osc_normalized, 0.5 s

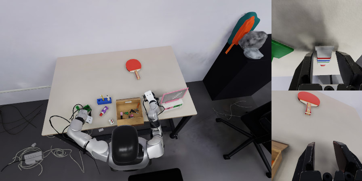R 416 -168 127, 92 6 -38, 20 -91 35, 30. L 274 388 13, 5 50 -87, -100 10 0, 35. Camera -134 -40 1051, 54 -2 -84, -5 -100 -1

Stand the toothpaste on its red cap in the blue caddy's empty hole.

[0.000, 0.000, 0.000, 0.000, 0.000, 0.000, 0.29, 0.004, -0.006, -0.001, -0.006, 0.008, -0.003, 0.40]
